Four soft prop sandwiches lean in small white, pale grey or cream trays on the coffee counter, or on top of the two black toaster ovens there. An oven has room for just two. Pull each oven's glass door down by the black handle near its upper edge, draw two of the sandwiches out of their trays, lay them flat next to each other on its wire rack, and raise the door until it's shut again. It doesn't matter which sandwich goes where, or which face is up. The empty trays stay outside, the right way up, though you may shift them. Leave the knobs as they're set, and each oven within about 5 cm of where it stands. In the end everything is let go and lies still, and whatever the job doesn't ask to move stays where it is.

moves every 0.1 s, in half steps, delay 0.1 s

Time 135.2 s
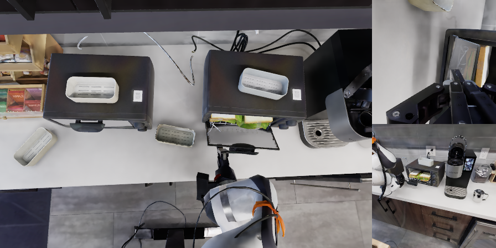C578 R536714277496558581495419558001e506579177

R503428591501518504500
R502448580500514506500
R502464568498512506500
R504480556496510505500
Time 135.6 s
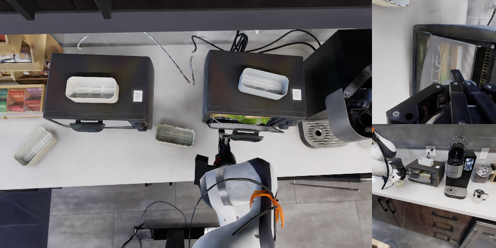C578 R537702290502556583499417556001e504578176

R502490549496508505500
R500498542494508505500
R499502535494506505500
R496504532494506505500
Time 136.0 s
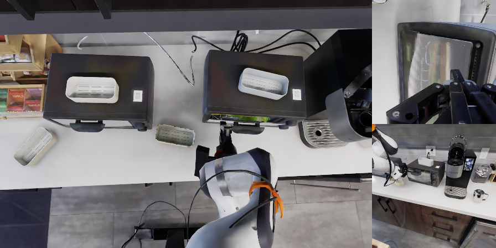C578 R538699296503555583500417555001e503579178

R497504530494506505500
R495504528492506504500
R496504526492506504500
R496506520492506504500
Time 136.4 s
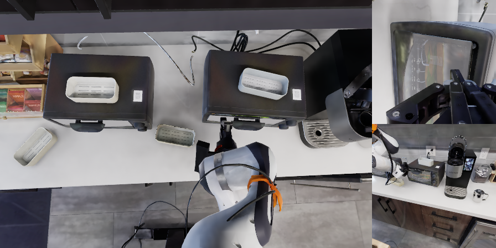C578 R538698299504555584500416555001e503580180

R494506513492504504500
R495508509494504505500
R494508505494504505500
R494508505494506506500
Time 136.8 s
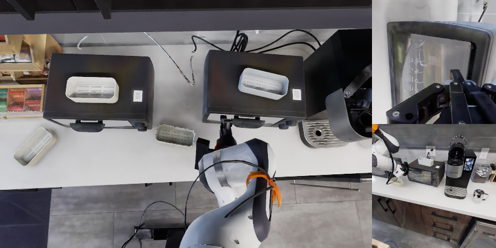C578 R538698301504555583500417555001e502581181

R494508505494506506500
R494506505494504505500
R497504503
hold
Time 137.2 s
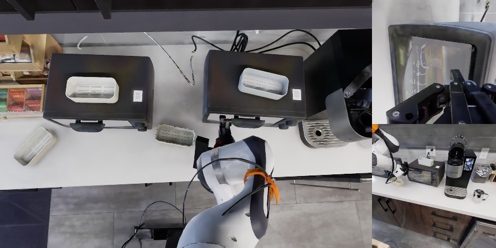C578 R537699301504557582503418557001e502581182

Re492502504
Re492502504
hold
hold
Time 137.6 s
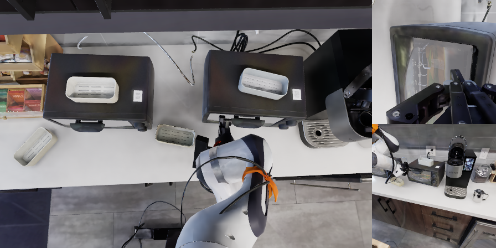C578 R537699301504558581503418558001e502581182

hold
hold
hold
hold
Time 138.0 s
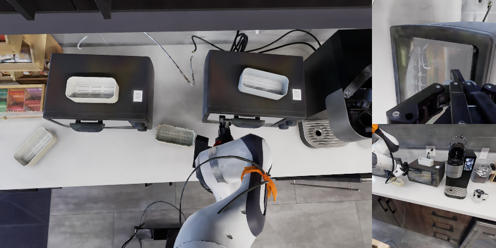C578 R537699301504558581503419558001e501582182

hold
hold
hold
R500490481502500501514
